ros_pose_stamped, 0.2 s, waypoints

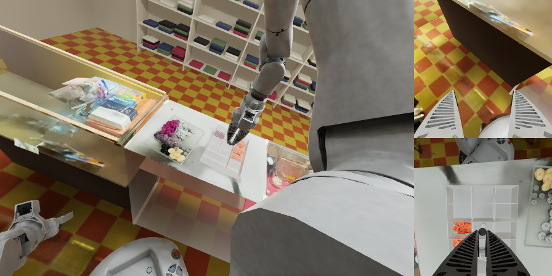R 368 -483 88, 0 0 -100, 77 64 0, 15. L 438 223 -247, 49 0 -87, -2 -100 -1, 119. Base. Head -34 51. Camera 59 -12 586, 50 -52 -70, -48 -83 27
right_pose: {position: {x: 0.3680, y: -0.4829, z: 0.0881}, orientation: {x: -0.426, y: -0.905, z: -0.002, w: 0.001}}
right_gripper: {position: 0.0151}
left_pose: {position: {x: 0.4381, y: 0.2233, z: -0.2468}, orientation: {x: -0.968, y: 0.008, z: -0.252, w: 0.001}}
left_gripper: {position: 0.1187}
base: {forward: 0.0000, left: 0.0000, turn_left: 0.000}
head: {pan: -0.588, tilt: 0.897}

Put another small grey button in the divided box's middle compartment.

right_pose: {position: {x: 0.3724, y: -0.4844, z: 0.0682}, orientation: {x: -0.424, y: -0.906, z: -0.001, w: -0.001}}
right_gripper: {position: 0.0118}
left_pose: {position: {x: 0.4381, y: 0.2233, z: -0.2469}, orientation: {x: -0.968, y: 0.008, z: -0.252, w: 0.001}}
base: {forward: 0.0000, left: 0.0000, turn_left: 0.001}
head: {pan: -0.586, tilt: 0.896}
